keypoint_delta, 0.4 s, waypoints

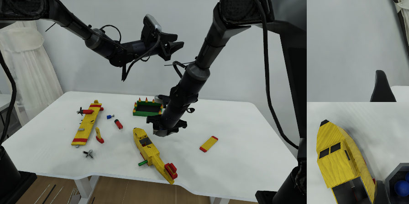R 30 420 467, -26 91 34, 97 24 9, 46. L 84 112 593, 92 -11 38, 39 37 -84, 40. Camera 511, 0 52 85, 100 0 0

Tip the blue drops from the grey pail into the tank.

R454486475546520481458498471 L500500500502501496499498504
